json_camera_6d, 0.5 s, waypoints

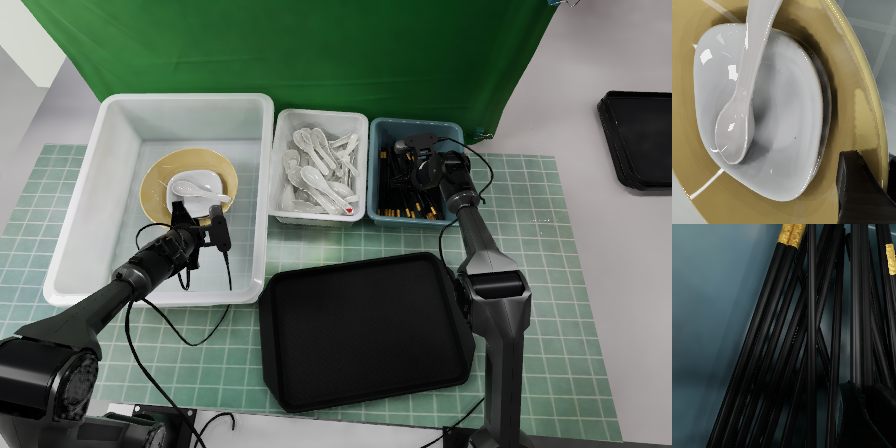R 188 -105 948, -12 3 99, 97 -19 12, 12. L -316 9 850, -15 -19 97, 15 97 21, 5. Camera 845, 2 -44 -90
{"right": {"position": [0.188, -0.105, 0.948], "rotation": [-0.190, -0.982, 0.005, 0.975, -0.188, 0.122], "gripper": 0.012}, "left": {"position": [-0.316, 0.009, 0.850], "rotation": [0.977, -0.179, 0.116, 0.152, 0.966, 0.209], "gripper": 0.005}}

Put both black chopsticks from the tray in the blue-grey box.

{"right": {"position": [0.189, -0.101, 0.951], "rotation": [-0.190, -0.981, 0.022, 0.975, -0.187, 0.118], "gripper": 0.000}, "left": {"position": [-0.317, 0.012, 0.851], "rotation": [0.974, -0.185, 0.130, 0.158, 0.967, 0.198], "gripper": 0.000}}
